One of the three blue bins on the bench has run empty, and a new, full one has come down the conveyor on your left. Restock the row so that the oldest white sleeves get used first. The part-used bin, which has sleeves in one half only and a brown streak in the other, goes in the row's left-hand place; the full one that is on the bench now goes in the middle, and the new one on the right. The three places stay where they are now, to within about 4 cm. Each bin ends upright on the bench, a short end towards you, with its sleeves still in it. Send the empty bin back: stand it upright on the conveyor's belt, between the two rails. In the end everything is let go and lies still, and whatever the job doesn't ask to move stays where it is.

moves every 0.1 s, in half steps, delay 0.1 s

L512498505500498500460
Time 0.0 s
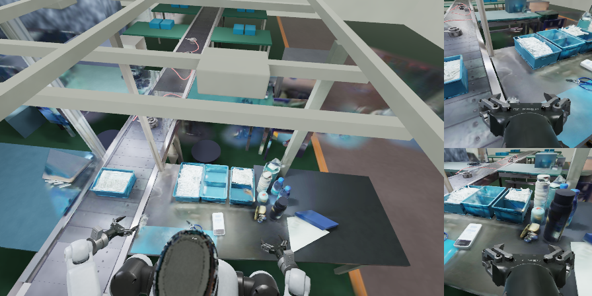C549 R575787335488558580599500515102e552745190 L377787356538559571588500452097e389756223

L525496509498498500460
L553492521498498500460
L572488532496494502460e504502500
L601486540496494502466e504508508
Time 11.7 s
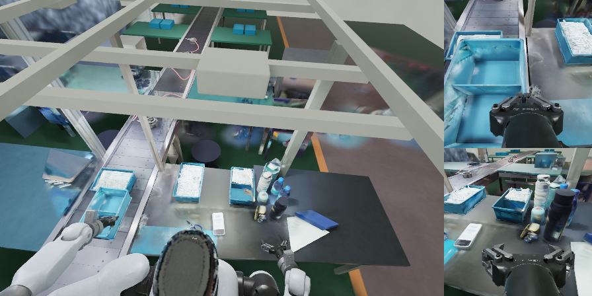C549 R575787335488558580599500515102e552745190 L350781354506581559599500490004e355665239

L404556468
L418564473
L443572479
L457576485
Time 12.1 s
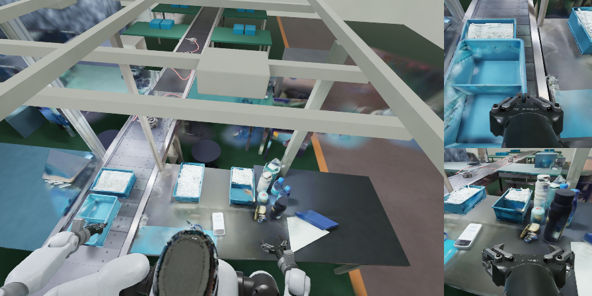C549 R575787335488558580599500515102e552745190 L337794350505581558600500490004e351667245

L477576491
L484574495e475524554
L492562496e481518549
L492552492
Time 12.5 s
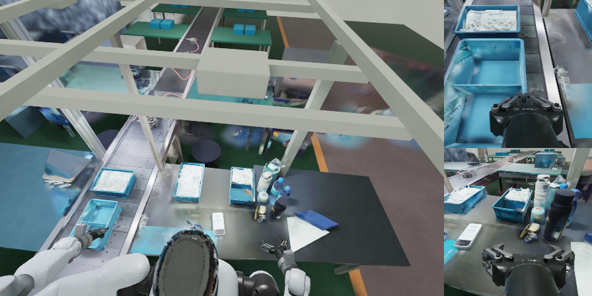C549 R575787335488558580599500515102e552745190 L335808350506581558600500490004e347672252

L490532495
L492518496
L492506498
L494504496
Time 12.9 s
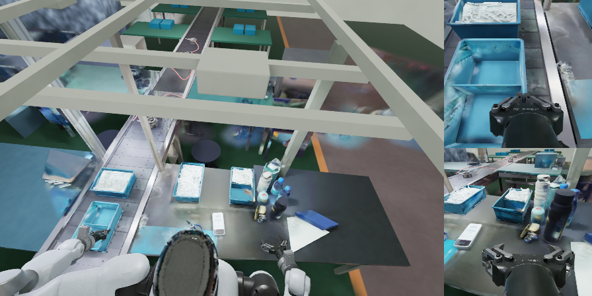C549 R575787335488558580599500515102e552745190 L335811350505581559600500490004e346674255

L494502496
L494502496
L494502494
L494502494
L496502496
L496502496
L496502496
L496502496
L496502496
L498502496
L498502496
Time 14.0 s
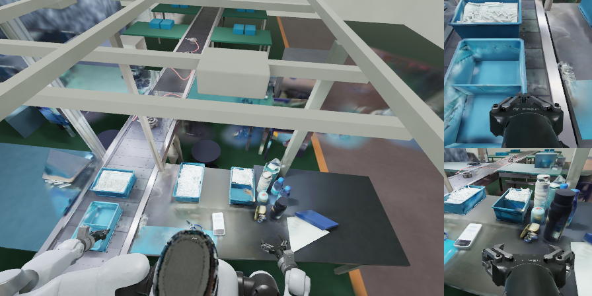C549 R575787335488558580599500515102e552745190 L334811350505581559600501491005e346674255

L498502496
L498502496
L498502496
L500502496
L500502496500500500520
L500502496500500500520
L500502496500502500517
L502500500500502500505
hold
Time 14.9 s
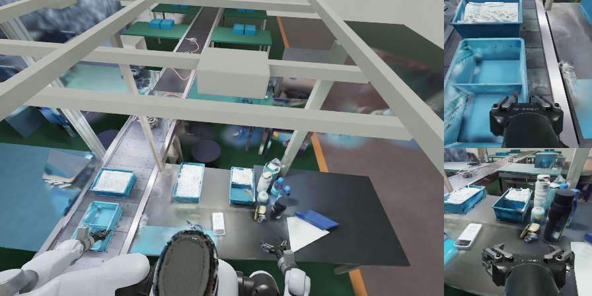C549 R575787335488558580599500515102e552745190 L333811349505581559600501491023e346674255

L506500500
L506500502
L506500502
L506492502
L504486502
Re523478491 L504466500
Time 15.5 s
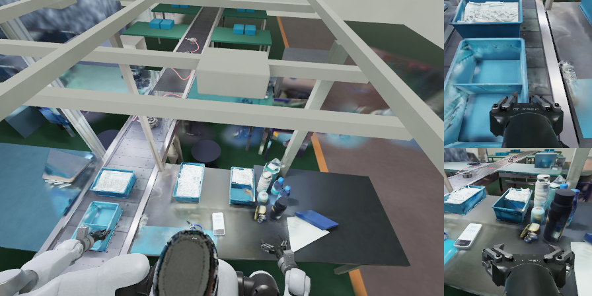C549 R575787335488558580599500515102e554744190 L333809349505581558600501491023e347672253

Re531472488 L506450500
R498504496 L512430505
R498502498 L523418509
L543416521
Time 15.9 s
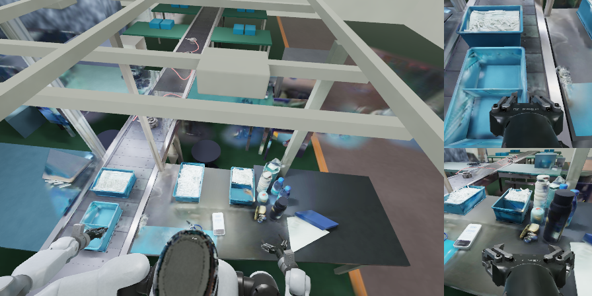C549 R575787335488558580599500515102e557741189 L334795350504581558600501491023e350667248

Re524476493 L562422532500500498500e523462481
Re529470490 L589434545498502498500e514472497
R496506496 L603446552496502500500
R496504498 L618456557496504498500
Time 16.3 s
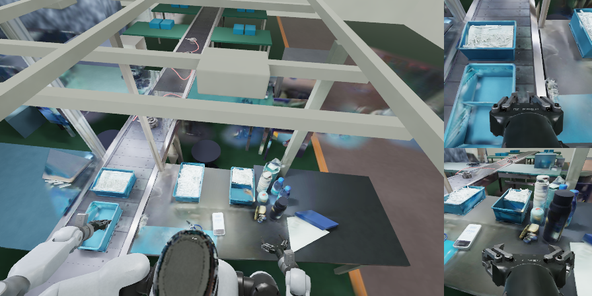C549 R575787335488558580599500515102e560738188 L350783358503583556600501493023e352664246

L624460559
Re520478495 L624466561498504498500
Re526474494 L622470561496502500500e476516562
R494500504498494498460 L624474563e473518580
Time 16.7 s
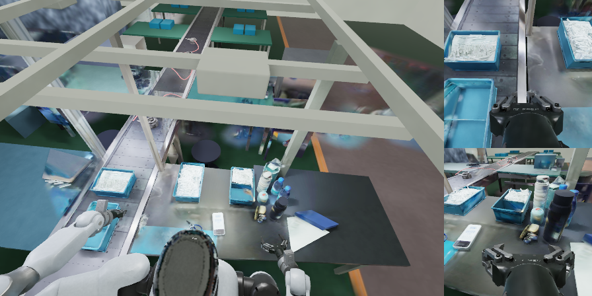C549 R575787335488558580599500515102e564737188 L369777370503584554600501494023e349668253

R491496513496490496460 L622482557496504500500
R486492533494480492460 L622486557494504498500
R479486551491472488462e628488563 L620486561
R474484568489464485474e666472596 L616492561498504500500e483602615
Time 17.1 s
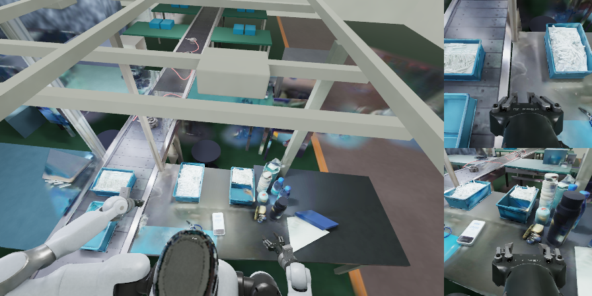C549 R572786341481563575596497528049e579734197 L392774382503586551600501493023e344682272

R468490574485458483486 L616496559496502500500e497630626
R469490582485456481500 L614502559
R469492582487454481500e657402679 L616502563498502498500
R471496582487454481500e640338700 L612510559496500500500e564636630
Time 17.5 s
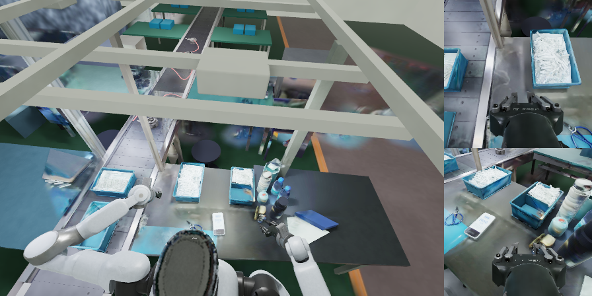C549 R562784358465574557579491560036e612713231 L418776395502588548600502492023e349710301

R477506580483454479500 L610510566496500500500e580612626
R483508579483456477500 L610520560
R491516581482454471500e464258767 L602522562496500500500
R481522587482450471500e428352741 L604530558
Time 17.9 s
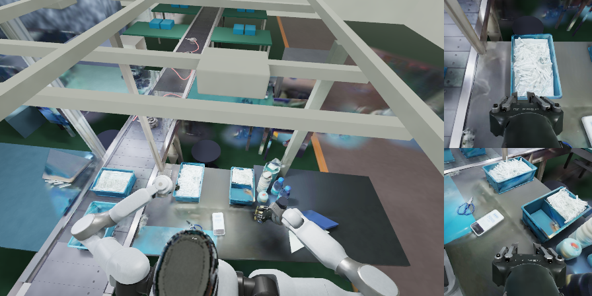C549 R557785371461583539559490580036e620681269 L438779406502589545600502492023e363726322

R471522586483452477500 L604534560496498500500e587512589
R473522582483458481500 L598542556494498500500e585496581
R473520586487458481500 L592542561
R479520577489462485500 L579546549496498500500
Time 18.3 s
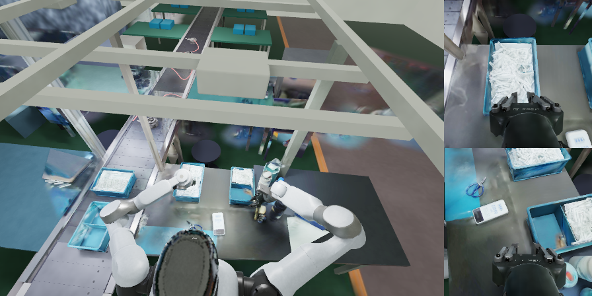C549 R549789388464593513524496597036e602665309 L462788419502590543600502492023e383729339

R482520567489468487500 L568544540e569492546
R489516549493480490500 L544532531496498500500e542474536
R490510535498488494500 L523520523
R499506516498494496500 L509508512
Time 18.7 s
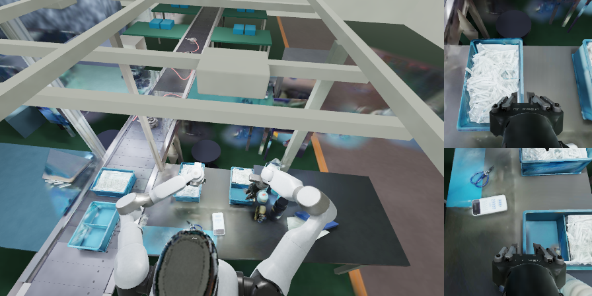C549 R547792396469595504510499600036e592666323 L470794424501591540600502493023e392729346

R498502506 L506502502e502490506
Le498488504
hold
hold
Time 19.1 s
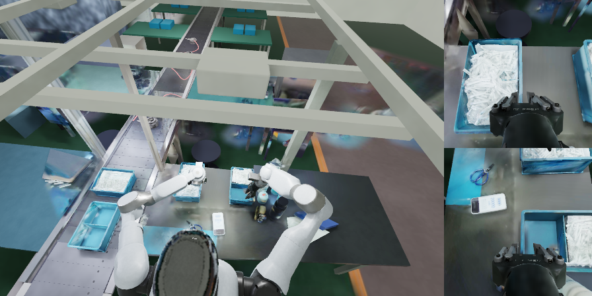C549 R547792397469595503510500600036e590667325 L470794424501591541600502493023e393728347

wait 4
L498510504
L498518508
L493540516e500484506
L493554520e503480510
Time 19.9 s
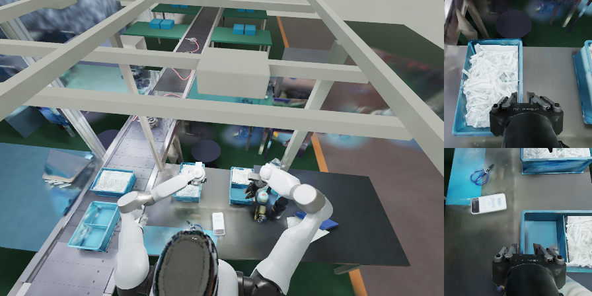C549 R546792397469595503509500600036e590667325 L471798426502591540600501492023e393727347

L487550523
L493542520
R500510500 L499532514
R500520500 L496526508e505478510
